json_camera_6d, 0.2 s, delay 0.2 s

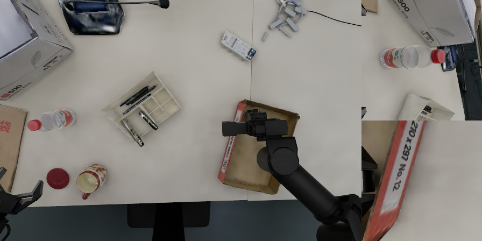R 265 -2 853, 5 -13 99, -8 -99 -13, 36. L -476 154 682, 27 -81 52, 93 36 10, 107. Camera 877, 4 13 -99
{"right": {"position": [0.265, -0.002, 0.853], "rotation": [-0.996, 0.072, 0.056, -0.079, -0.989, -0.128], "gripper": 0.036}, "left": {"position": [-0.476, 0.154, 0.682], "rotation": [0.267, -0.456, -0.849, 0.926, 0.364, 0.096], "gripper": 0.107}}

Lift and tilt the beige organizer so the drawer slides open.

{"right": {"position": [0.264, 0.005, 0.819], "rotation": [-0.996, 0.078, 0.040, -0.083, -0.988, -0.132], "gripper": 0.050}, "left": {"position": [-0.476, 0.154, 0.682], "rotation": [0.267, -0.456, -0.849, 0.926, 0.364, 0.096], "gripper": 0.107}}
